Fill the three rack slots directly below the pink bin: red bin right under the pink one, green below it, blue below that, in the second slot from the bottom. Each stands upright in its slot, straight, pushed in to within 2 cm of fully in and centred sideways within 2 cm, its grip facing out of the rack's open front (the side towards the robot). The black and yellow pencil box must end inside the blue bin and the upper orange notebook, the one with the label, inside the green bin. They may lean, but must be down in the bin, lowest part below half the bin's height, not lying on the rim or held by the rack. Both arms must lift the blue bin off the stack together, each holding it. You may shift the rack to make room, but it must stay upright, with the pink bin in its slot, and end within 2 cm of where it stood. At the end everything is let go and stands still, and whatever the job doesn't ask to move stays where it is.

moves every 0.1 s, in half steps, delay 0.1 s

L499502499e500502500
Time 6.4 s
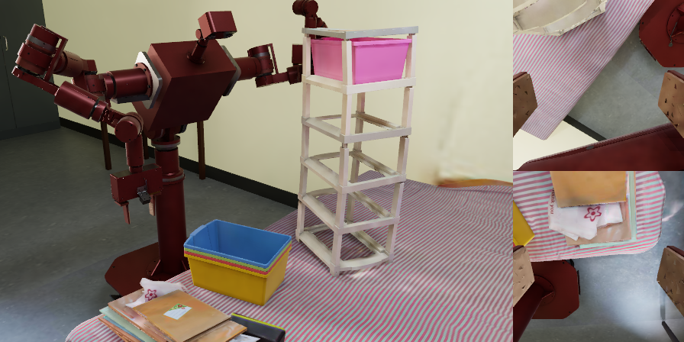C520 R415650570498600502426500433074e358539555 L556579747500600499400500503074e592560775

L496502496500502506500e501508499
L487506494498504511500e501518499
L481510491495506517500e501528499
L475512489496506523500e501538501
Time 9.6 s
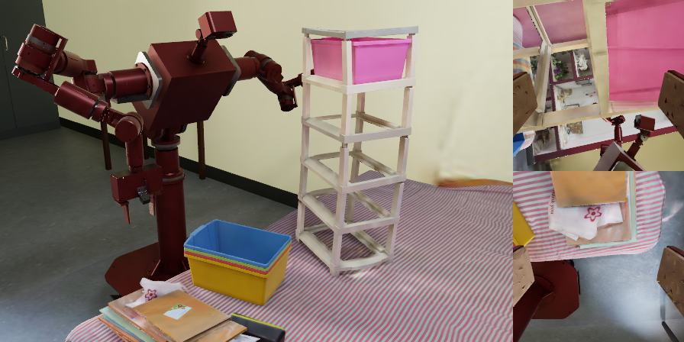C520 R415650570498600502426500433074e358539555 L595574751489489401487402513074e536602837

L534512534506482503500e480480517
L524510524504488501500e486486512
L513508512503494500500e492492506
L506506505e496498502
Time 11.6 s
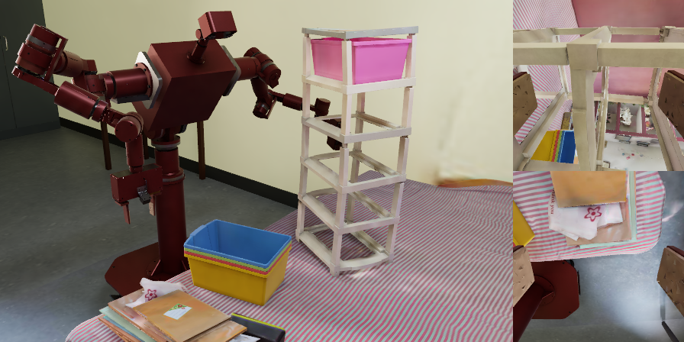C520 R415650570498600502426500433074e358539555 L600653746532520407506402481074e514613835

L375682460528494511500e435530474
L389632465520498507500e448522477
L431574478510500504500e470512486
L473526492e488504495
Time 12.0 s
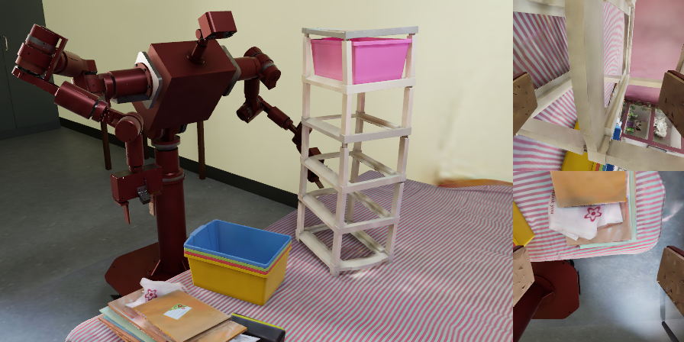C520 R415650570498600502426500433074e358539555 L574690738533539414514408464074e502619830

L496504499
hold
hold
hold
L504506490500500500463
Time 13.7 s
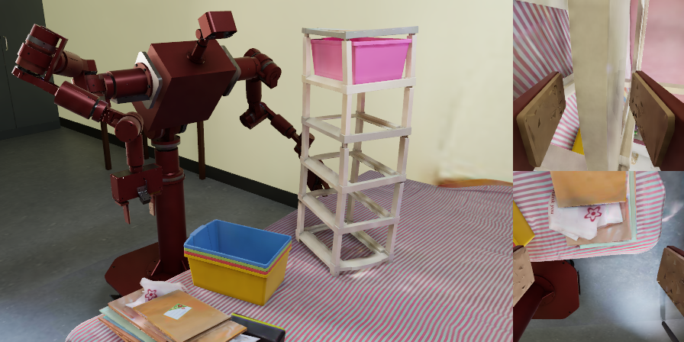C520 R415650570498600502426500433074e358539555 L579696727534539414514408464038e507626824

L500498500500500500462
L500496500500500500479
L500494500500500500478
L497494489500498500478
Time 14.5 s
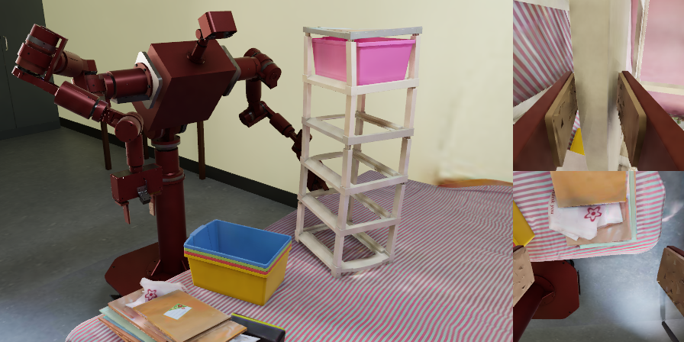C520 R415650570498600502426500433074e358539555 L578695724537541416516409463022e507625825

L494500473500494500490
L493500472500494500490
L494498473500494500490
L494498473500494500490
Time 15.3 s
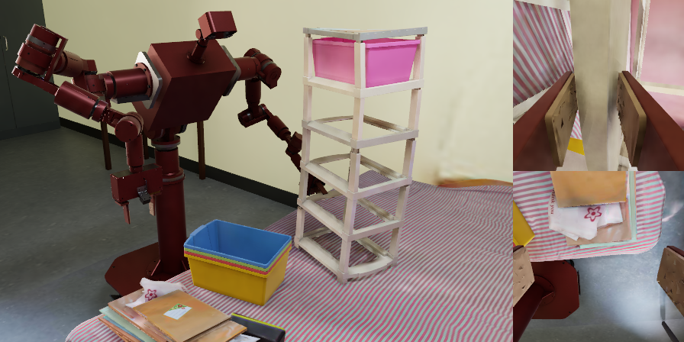C520 R415650570498600502426500433074e358539555 L575695713544541420520409464022e507628821

L500498473499496499490
L500498470499494499490
L498498472500494500490
L498498472500494500490
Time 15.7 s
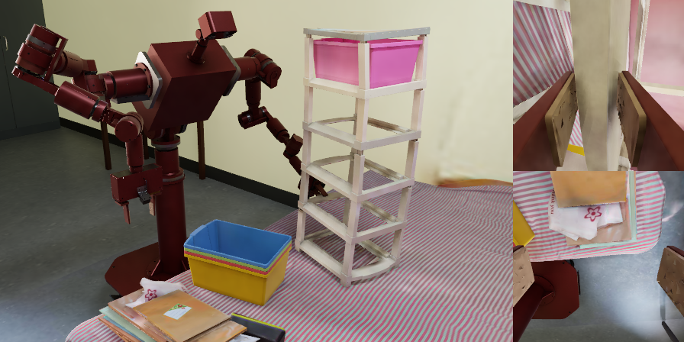C520 R415650570498600502426500433074e358539555 L574695707548541422522409465022e508630818

L500498470500494500490
L500498470501494499490
L502498477
L502498477500498500490
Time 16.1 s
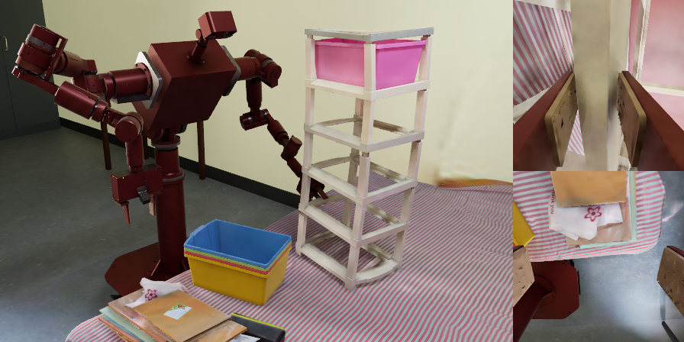C520 R415650570498600502426500433074e358539555 L574695702550541424523409466022e510632815

L503498473499496499490
L503498470499494499490e500516476
L501498469
L503498470500496500490
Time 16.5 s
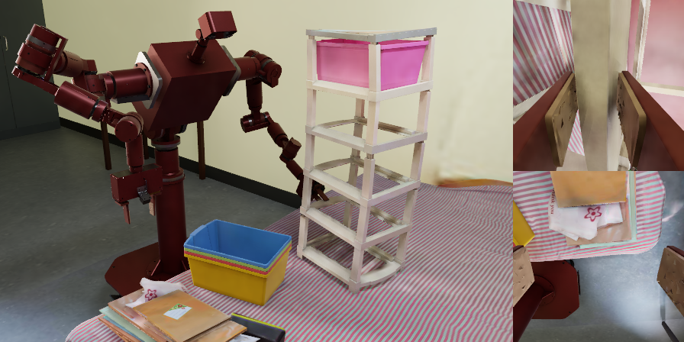C520 R415650570498600502426500433074e358539555 L574695696553541426524409467022e512635811

L503500473500494500490
L504498471500494500490
L503498476
L503498476501496499490
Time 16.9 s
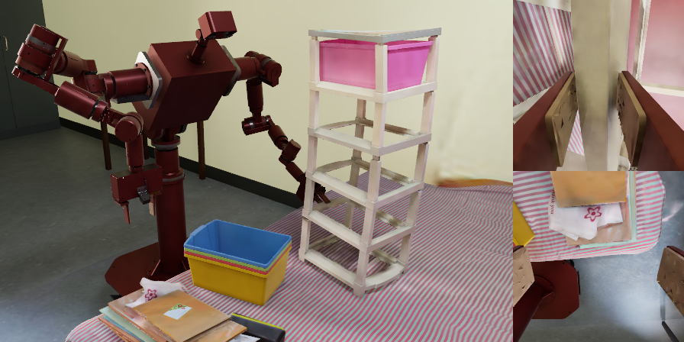C520 R415650570498600502426500433074e358539555 L575695690556541428526409468022e513638806

L504498471501494499490e491516471
L505498470
L505498470499496499490
L506498473499494499490
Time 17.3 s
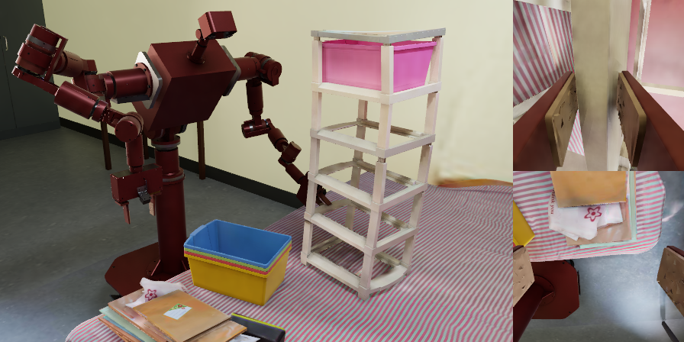C520 R415650570498600502426500433074e358539555 L575695685558541430526409468022e513641801

L504498471
L505498470500496500490
L506498476
L506498476500496500490
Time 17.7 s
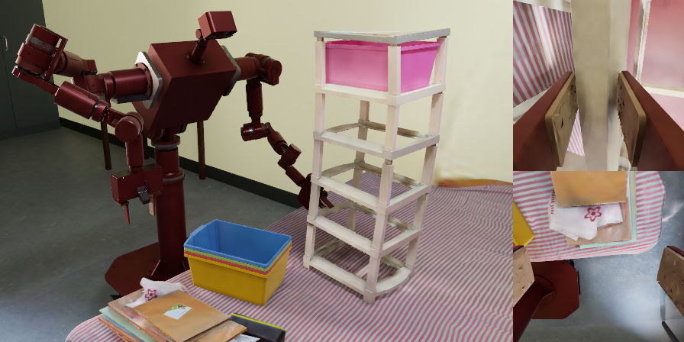C520 R415650570498600502426500433074e358539555 L577695680561541432527409470022e512644795

L507498474500494500490
L507496471
L507498471499496499490
L507498471499494499490
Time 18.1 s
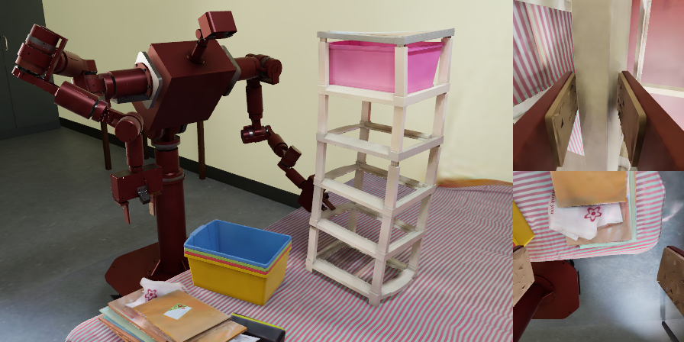C520 R415650570498600502426500433074e358539555 L578695675563541434529409471022e512646789

L507498471
L508498470500496500490
L507498477
L507498477501496499490
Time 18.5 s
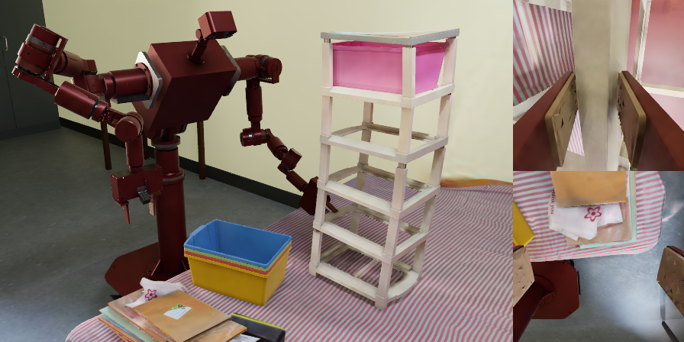C520 R415650570498600502426500433074e358539555 L579695669565541436530409472022e512648782

L510498474501494499490
L510496471
L510498471500496500490
L508498473500494500490
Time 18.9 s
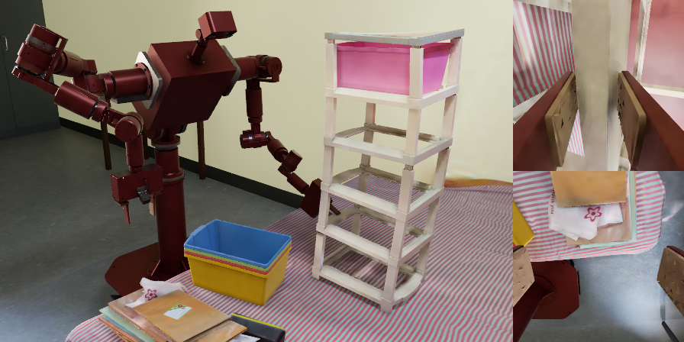C520 R415650570498600502426500433074e358539555 L581695664567541439530409472022e512649776

L507496471
L510498471499496499490
L509498475
L509496475500496500490
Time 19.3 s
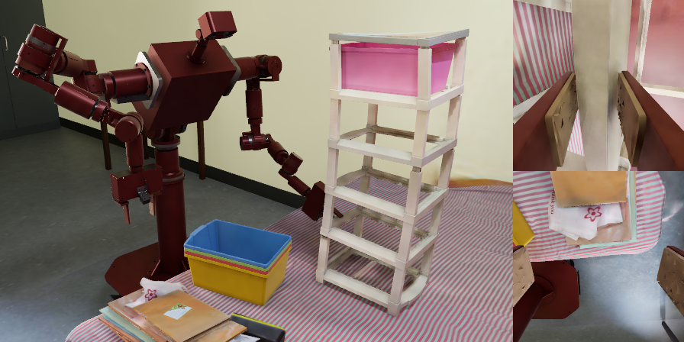C520 R415650570498600502426500433074e358539555 L583696658569541441531409474022e512650768

L511498475500494500490
L511498472
L511496472501496499490
L511498472501494499490
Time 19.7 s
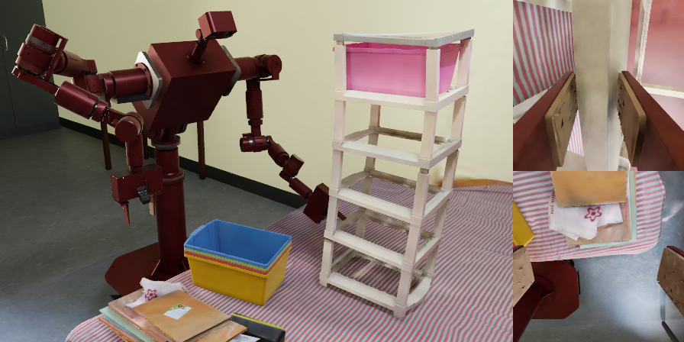C520 R415650570498600502426500433074e358539555 L585695653571541443532409475022e512650762

L511498472
L511498472500496500490
L510496477
L510496477500496500490
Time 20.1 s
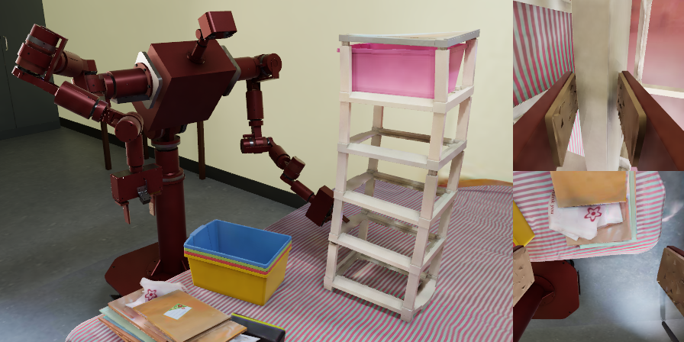C520 R415650570498600502426500433074e358539555 L587695648573541446533409476022e513649754

L511498475500494500490
L514496472e527492467
L514498475499496499490e531490471
L514498475499494499490
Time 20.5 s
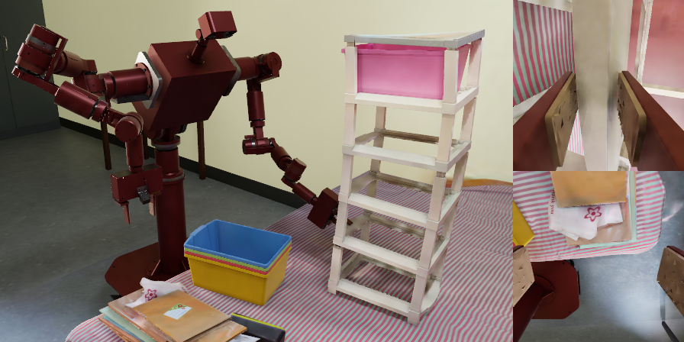C520 R415650570498600502426500433074e358539555 L589696643575541448534409477022e516648748

L516498474501494499490
L514496472
L512494478500498500490
L512498478499496499490
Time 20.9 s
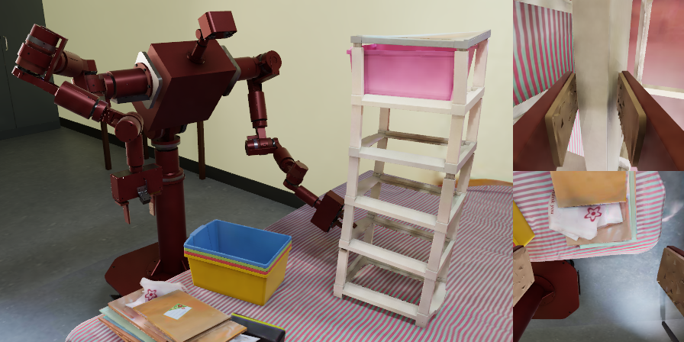C520 R415650570498600502426500433074e358539555 L592696638577541451535409478022e519646740

L513500477500494497490e525484463
L513498474e529480462
L508498485
L501502496500500497490
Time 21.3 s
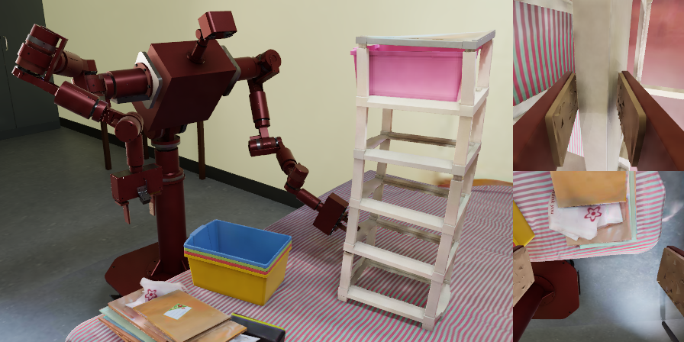C520 R415650570498600502426500433074e358539555 L594696633579540453535409480022e522643734

L499506499500498497515
L499504499500500500515
L499500501500500500507e513498506
L496498502e513498506
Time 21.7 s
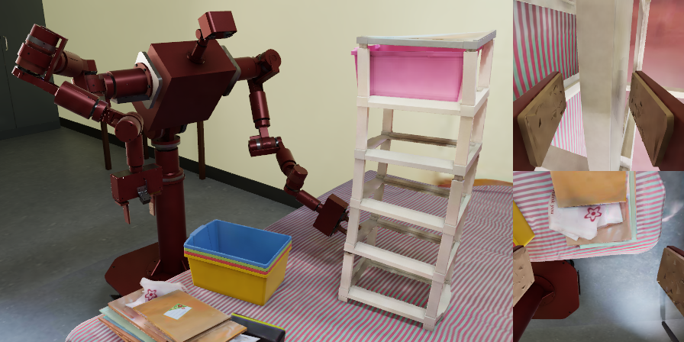C520 R415650570498600502426500433074e358539555 L594696633579539453534408480037e522643733

L489494509500500500537
L482490514500500500537
L478492515500500500513
L478490513
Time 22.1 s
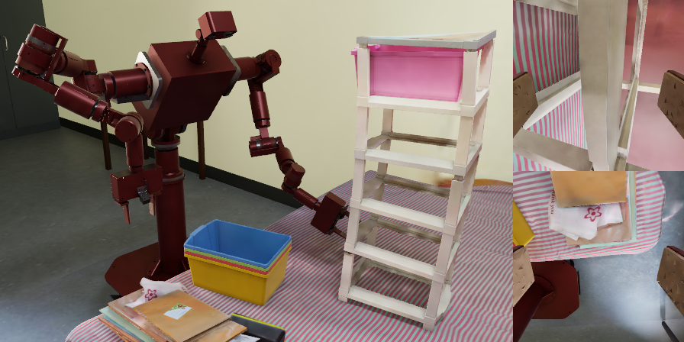C520 R415650570498600502426500433074e358539555 L591694635579539453534408480074e523644736

L481492512
L481494512e505504518
L482494511e509502516
L478464515
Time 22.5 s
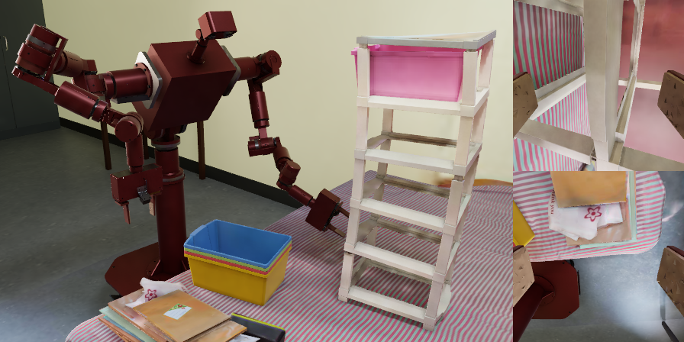C520 R415650570498600502426500433074e358539555 L587692637579539453534408481074e521645740

L470434521
L479460514
L495494506
hold
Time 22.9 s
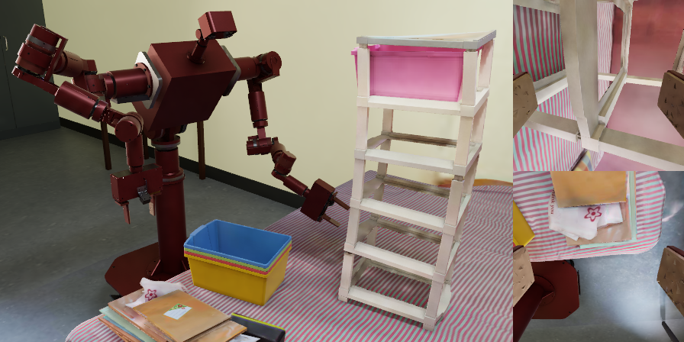C520 R415650570498600502426500433074e358539555 L582684640579539453534408480074e520647745

hold
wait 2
R504502498499498499500e503502500
R516506491497492497500e508508497
R533514481494484495500e517516493
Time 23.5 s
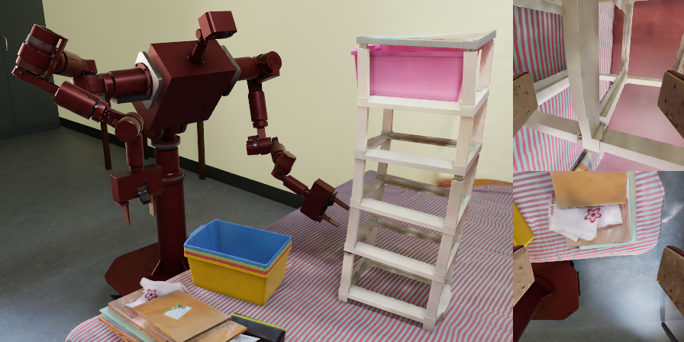C520 R416651569499600501426500432074e359540555 L582684640579539453534408480074e520647745

R551522473490478491500e526526491
R566526468487472488500e531534490
R582530463482466487500e536542490
R596534462481462485500e543552491
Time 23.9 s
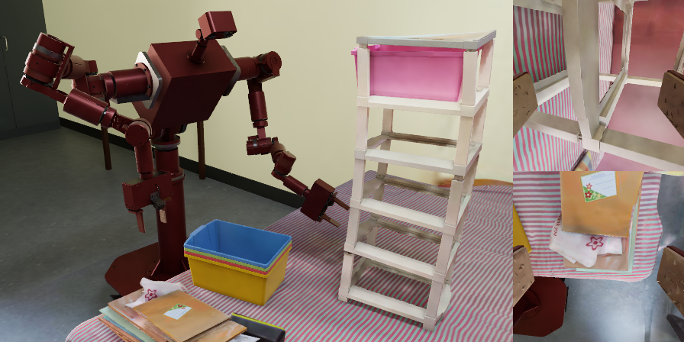C520 R428655563507599493440498420074e364546553 L582684640579539453534408480074e520647745

R603536466479458484500e545560492
R612538469478456483500e545568495
R620542474476456481500e550578499
R622542478474456482500e548584503
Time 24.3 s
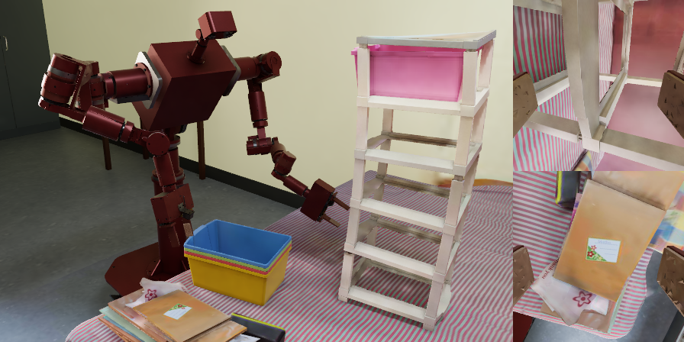C520 R455664554526594480472487405074e375562552 L582684640579539453534408480074e520647745

R617542481472458483500e544590510
R614546487471460485500e543596517
R606548490470462486500e541600523
R595550494470466489500e534600531
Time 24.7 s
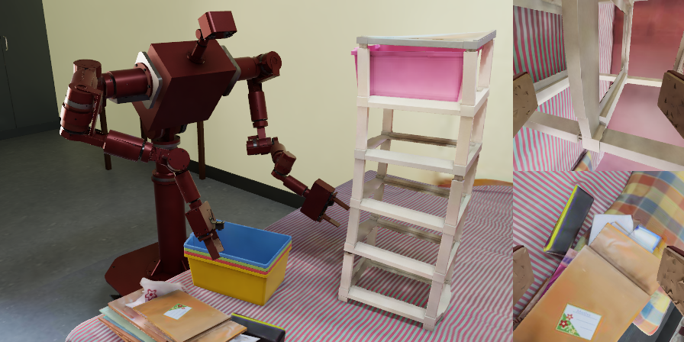C520 R477672549543586471496470405074e383578554 L582684640579539453534408480074e520647745

R579554496468470493500e529600537
R562556499470472497500e524594543
R548560500472476499500e518590546
R534562501472480502500e513584549
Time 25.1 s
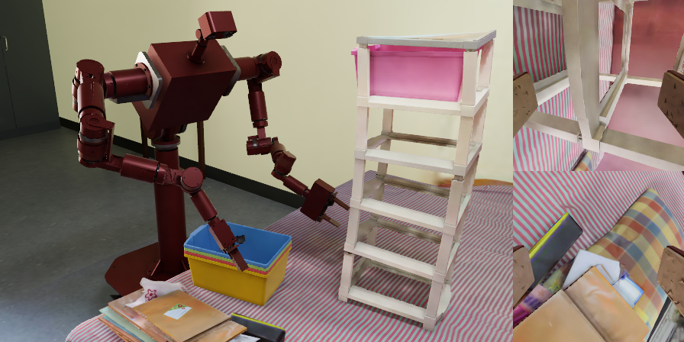C520 R495684547555574462517445418074e389601563 L582684640579539453534408480074e520647745

R520566505473480506500e508578551
R507566507478484507500e504570549
R498566509481486510500e501562550
R492560509482488511500e501552544
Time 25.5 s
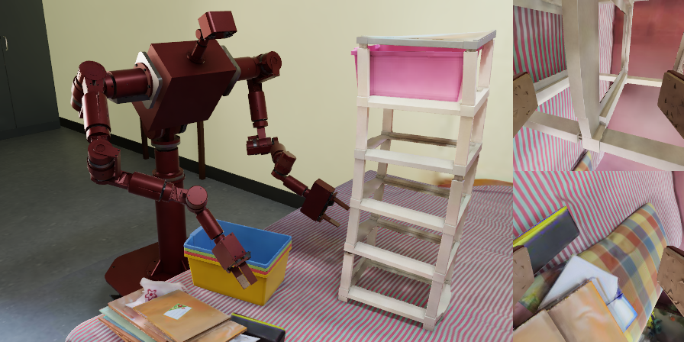C520 R497696548556570456529434431074e391614572 L582684640579539453534408480074e520647745

R489554509486490509500e499544540
R489544509488492508500e498534533
R490532508492494506500e498524523
R495518506496496504500e499514513
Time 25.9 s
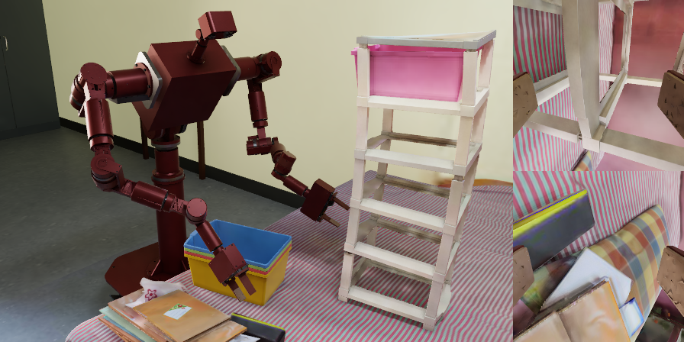C520 R495707549555569453539429441074e391623580 L582684640579539453534408480074e520647745

R497508503e499506504
hold
hold
hold
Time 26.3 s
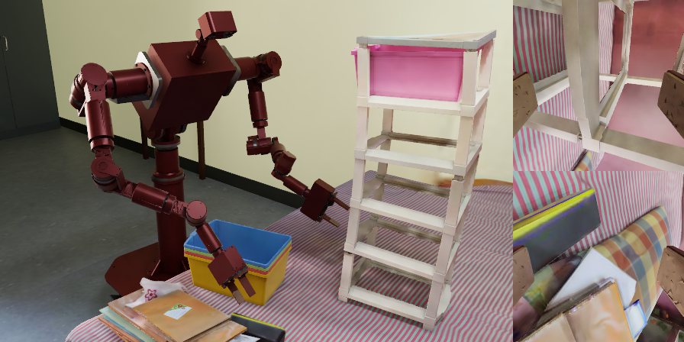C520 R495708550554569453540429442074e391625582 L582684640579539453534408480074e520647745

hold
R499502499
R499504499
R501504499
R500504497501502499500
R499504499
R500506500
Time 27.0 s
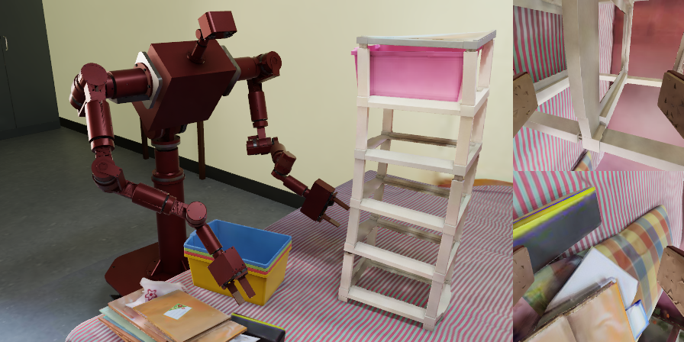C520 R495709549554569453539429441074e391625582 L582684640579539453534408480074e520647745

R500506500
R500504497
R500504497
R500504500501502499500
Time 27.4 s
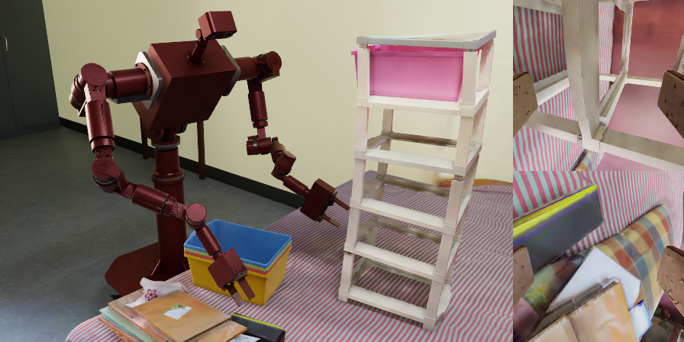C520 R494710549554569453539429441074e391625582 L582684640579539453534408480074e520647745

R500506500
R500506497
R500504497
R499504499
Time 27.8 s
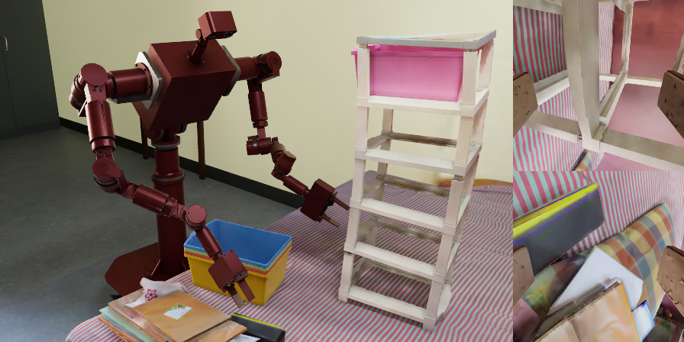C520 R494711548554569453538429441074e392625583 L582684640579539453534408480074e520647745

R500506500503500500500
R500506497
R500504497
hold
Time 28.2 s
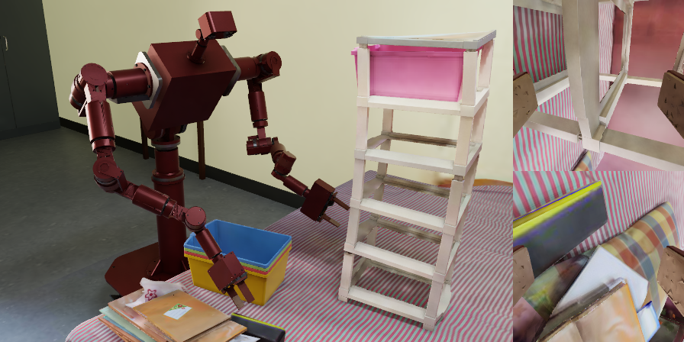C520 R494713548554570454538430439074e392625583 L582684640579539453534408480074e520647745

R499504499501502499500
R499506499
R501504499
R501504499
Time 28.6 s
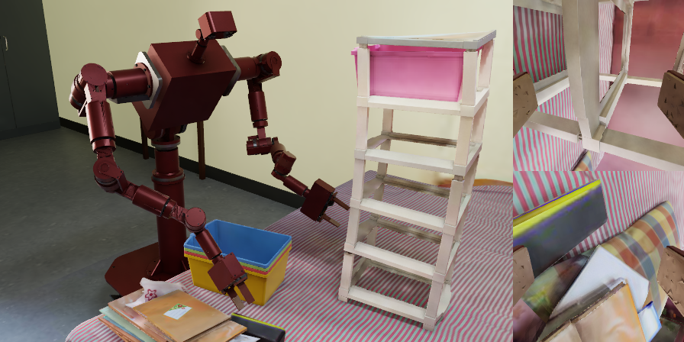C520 R494713548554570453537430439074e392626583 L582684640579539453534408480074e520647745

R500504497
R500504497
R499506499501502499500
R500506500
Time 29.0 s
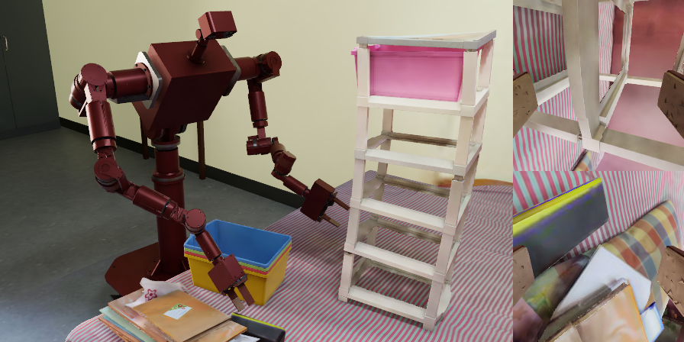C520 R494714547555570453537430439074e393626584 L582684640579539453534408480074e520647745

hold
R501502499
R500504497
R499506499
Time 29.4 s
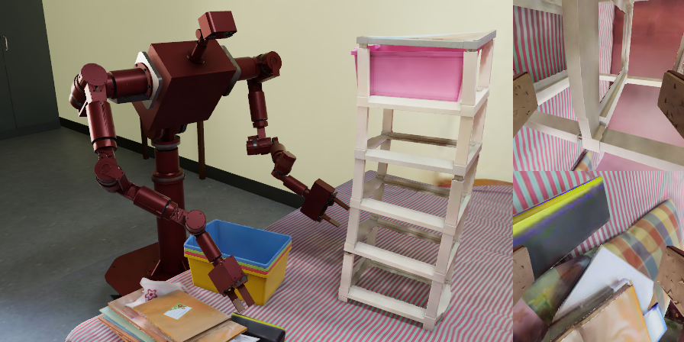C520 R494715547554570453536430438074e393626584 L582684640579539453534408480074e520647745

R499504499503502500500
R500504497
R501504499
R501504499
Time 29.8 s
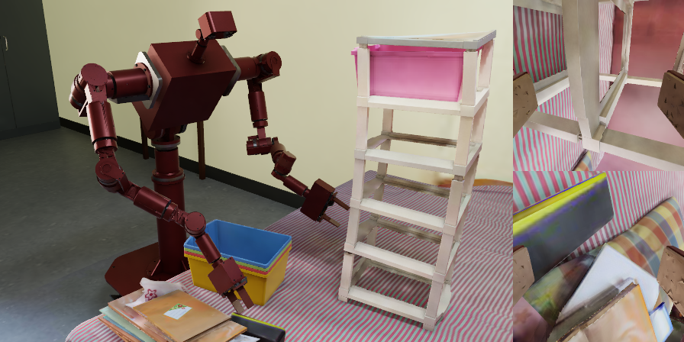C520 R494716547554570454536431437074e394626585 L582684640579539453534408480074e520647745

R500506500
R499506499
R500504497
R500504497501502499500
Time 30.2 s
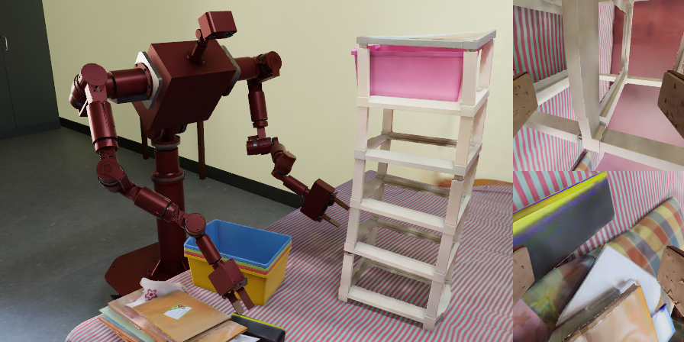C520 R494717547554570454536431437074e394626585 L582684640579539453534408480074e520647745

R501504499
R500504500
R499504499
R499506499
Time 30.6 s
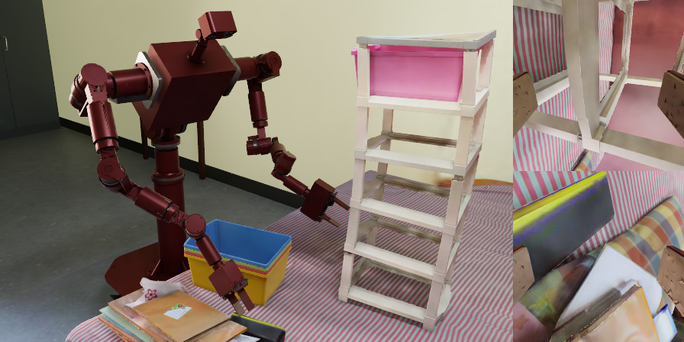C520 R494717546554570454535431437074e395626586 L582684640579539453534408480074e520647745

R500506497503502500500
R501506499
R500506500
hold
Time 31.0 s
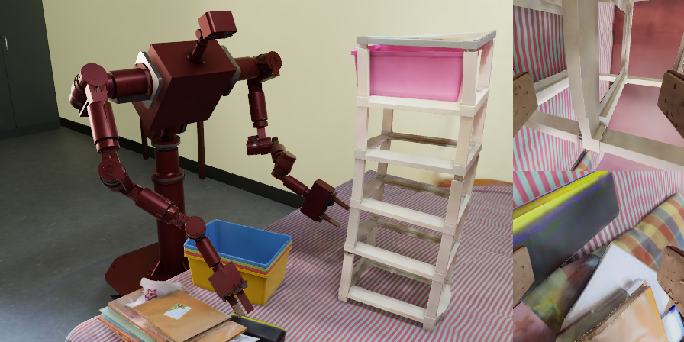C520 R494719546554571454534432435074e396626586 L582684640579539453534408480074e520647745

R500504497
R500506497
R499504499
R500504500501502499500
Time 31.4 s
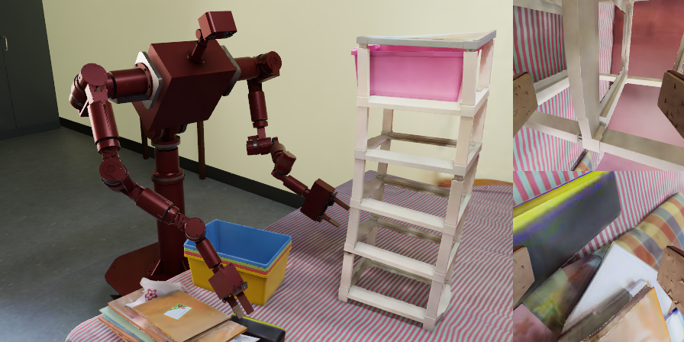C520 R494720546554571454534432435074e397626587 L582684640579539453534408480074e520647745

R500506497
R500504497
R499504499
hold
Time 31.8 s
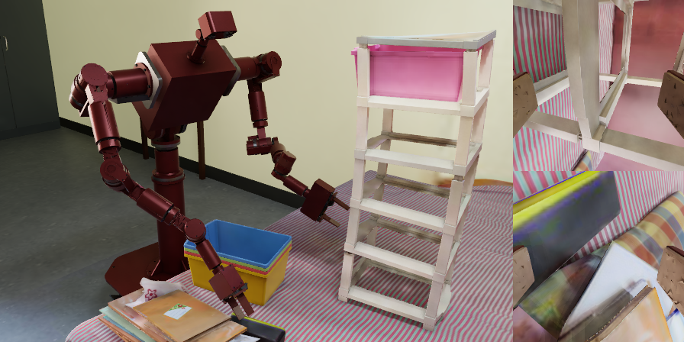C520 R494720545554571454533432435074e397626587 L582684640579539453534408480074e520647745

R500504500
R500506500
R500506500
R500504500
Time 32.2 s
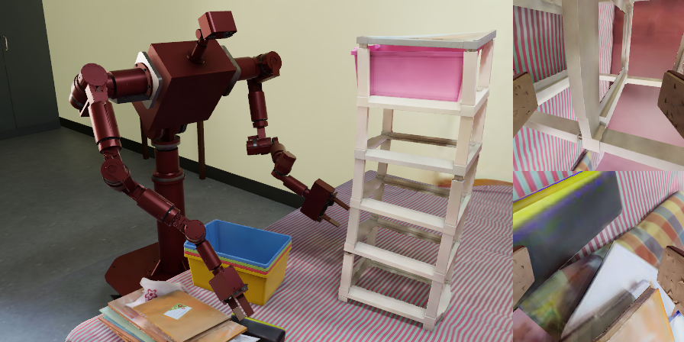C520 R494721545554571454533432435074e398627588 L582684640579539453534408480074e520647745

R500504500
R500504500
R500506500
R500506500
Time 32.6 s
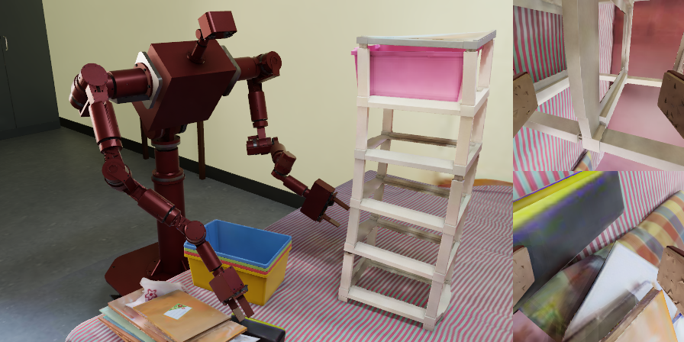C520 R494722545554571454533432435074e399627588 L582684640579539453534408480074e520647745

R500504500
R500504500
R500506500
R500506500
